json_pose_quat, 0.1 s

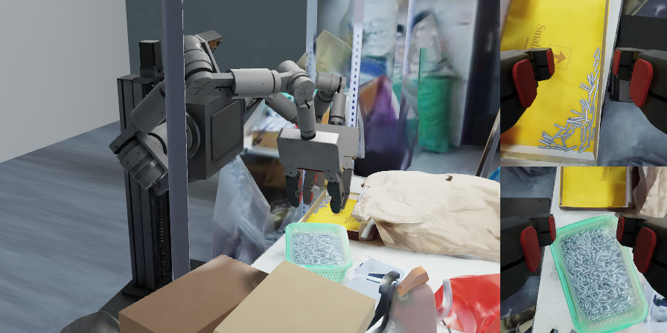R 492 -64 151, 0 45 -89, 100 -1 0, 106. L 458 201 39, 2 -54 -84, -100 -4 0, 106. Base. Head 0 30. Camera 894 -1705 884, -33 88 -34, 94 35 0
{"right": {"position": [0.492, -0.064, 0.151], "rotation": [0.162, -0.693, -0.683, -0.162], "gripper": 0.106}, "left": {"position": [0.458, 0.201, 0.039], "rotation": [0.196, 0.691, -0.665, 0.204], "gripper": 0.106}, "base": [0.000, 0.000, 0.000], "head": [0.000, 0.524]}

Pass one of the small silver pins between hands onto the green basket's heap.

{"right": {"rotation": [0.163, -0.693, -0.683, -0.163]}, "left": {"position": [0.458, 0.201, 0.035], "rotation": [0.195, 0.690, -0.666, 0.205], "gripper": 0.105}, "base": [0.000, 0.000, 0.001]}
